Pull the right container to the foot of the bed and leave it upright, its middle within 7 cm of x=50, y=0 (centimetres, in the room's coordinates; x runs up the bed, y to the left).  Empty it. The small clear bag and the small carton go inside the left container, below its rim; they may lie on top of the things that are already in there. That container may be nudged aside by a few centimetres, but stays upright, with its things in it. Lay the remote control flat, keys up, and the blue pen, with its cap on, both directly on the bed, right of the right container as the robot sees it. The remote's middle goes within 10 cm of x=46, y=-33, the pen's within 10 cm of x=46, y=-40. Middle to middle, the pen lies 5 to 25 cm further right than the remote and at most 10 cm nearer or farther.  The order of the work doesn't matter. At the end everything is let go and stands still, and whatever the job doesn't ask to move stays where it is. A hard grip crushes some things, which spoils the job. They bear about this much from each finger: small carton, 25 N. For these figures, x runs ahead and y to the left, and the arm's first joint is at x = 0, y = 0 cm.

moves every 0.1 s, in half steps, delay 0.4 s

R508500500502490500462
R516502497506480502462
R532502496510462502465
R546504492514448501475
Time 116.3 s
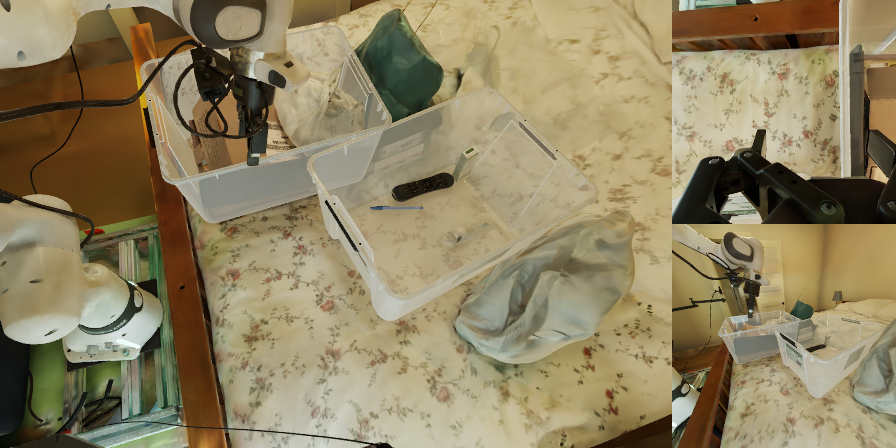C563 R456663374476592470468522592088e382573321

R556506489516438501485
R559508487516432501494
R559510487516430501500
R557514487516430501500
R555516487516430503500
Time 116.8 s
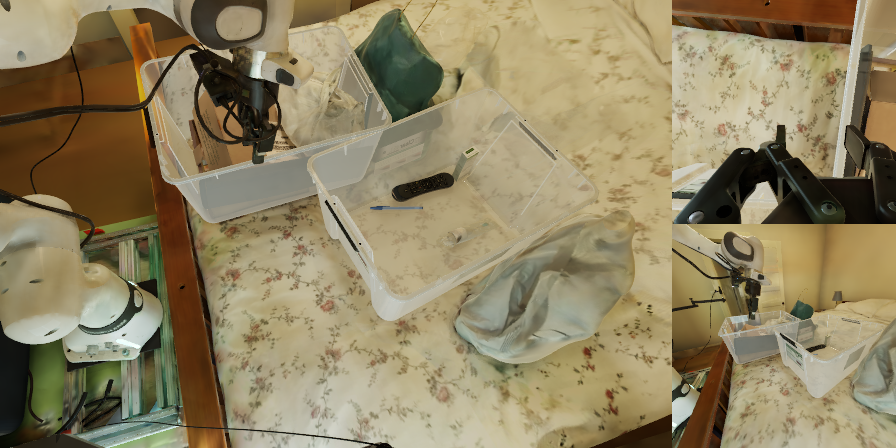C563 R460663374480593471451516586053e382573321

R553518487516428503500
R554518489516428501500
R554520489516428501500
R552522489516428501500
R550526490516428501500
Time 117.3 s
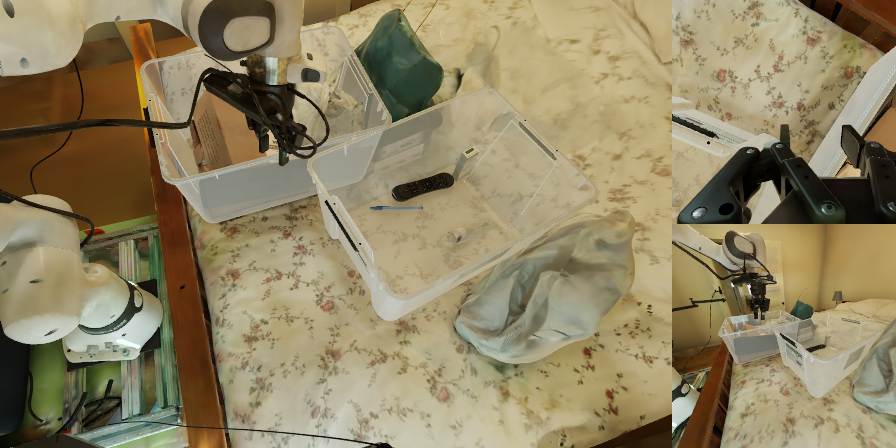C563 R471664373489596475420506559050e383573320

R548528492518428501500
R546532494518428501500
R542534496518428503500
R538536500520430503500
R534538502520432503500
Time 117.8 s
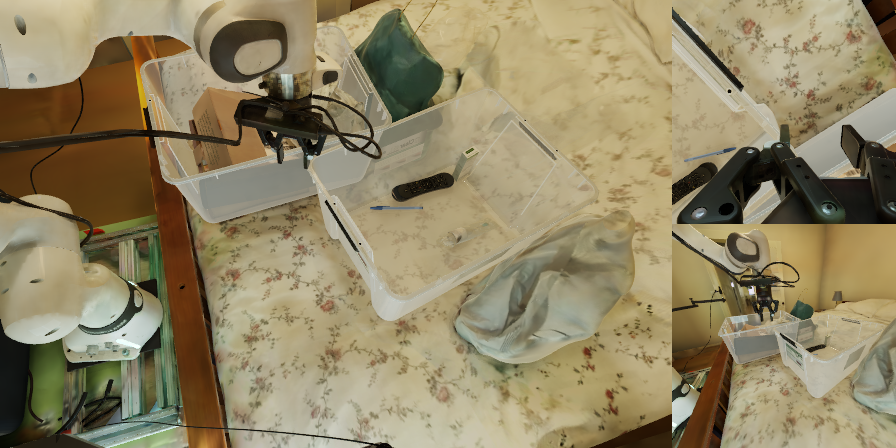C563 R481667371497598483402500520050e384573320

R530540505520434503500
R522536505518444503500
R516530507516456503500
R508520508512472501500
R502510510508484500500
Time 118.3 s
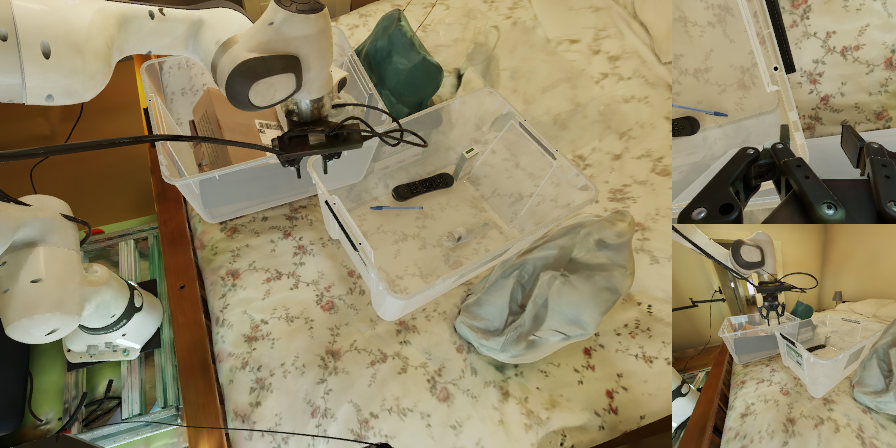C563 R488672369500600491402498480050e387573319

R498504510506492500500
R496502510506494500500
R498502510506496500500
R498502508506498500500
R498502506
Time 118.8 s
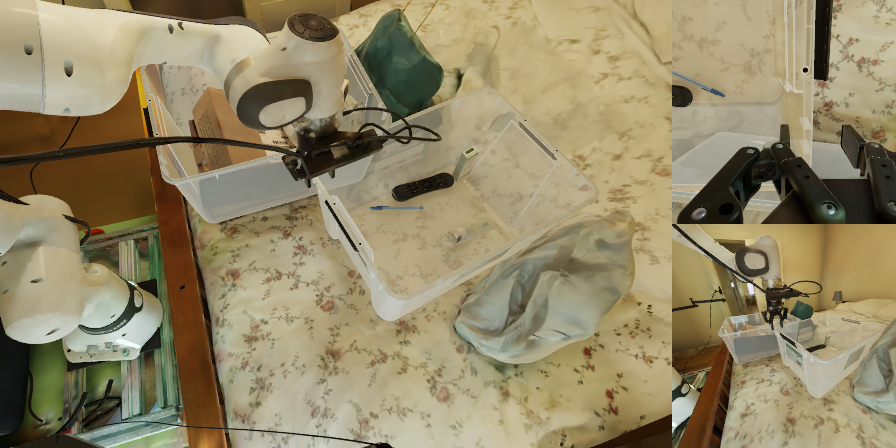C563 R492677369500600497411498455050e390573319

hold
hold
hold
hold
hold
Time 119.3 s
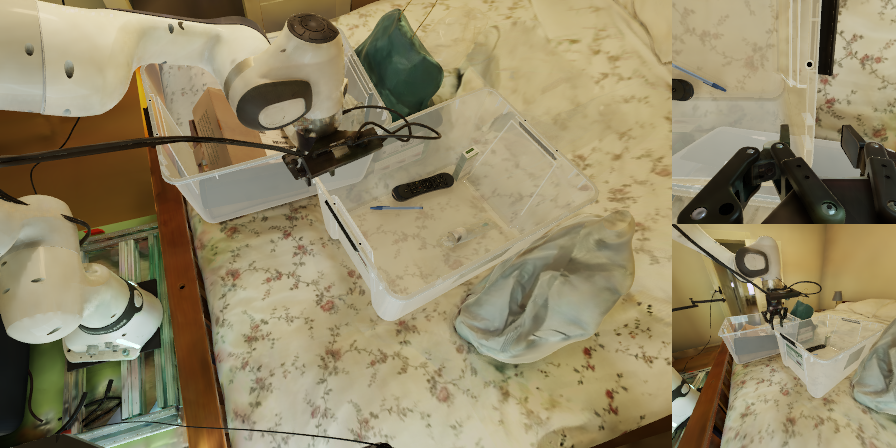C563 R492677370500600499411499453050e390573319

hold
R500514498
R500532498
R500548498
R502560498
R504564500
R506564502
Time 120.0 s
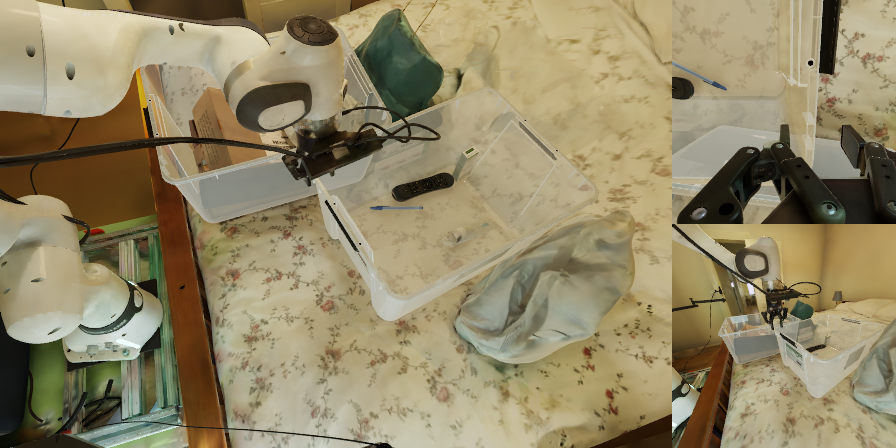C563 R492678370500600500412500453050e391573319

R506546502
R506528502
R506512502
R506504502
R506502502
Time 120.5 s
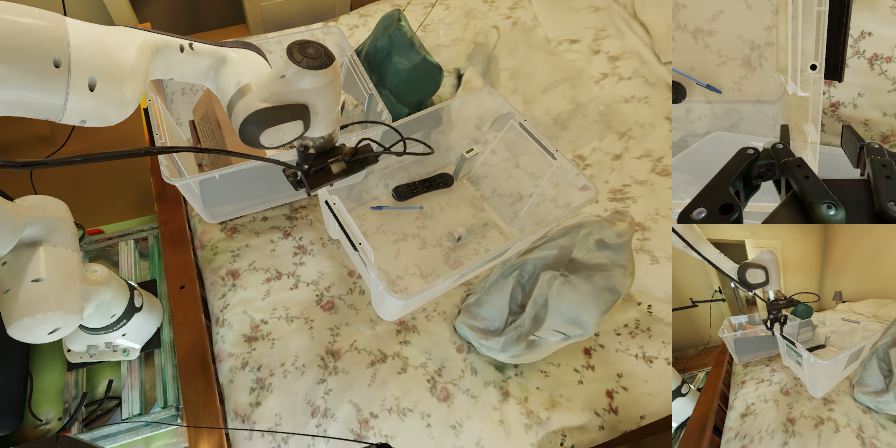C563 R491687370500600500411500453050e393574320

R506502502
R506502502
R506502502
R506500502
R506500502
R504498500
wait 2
R500500498498500500460
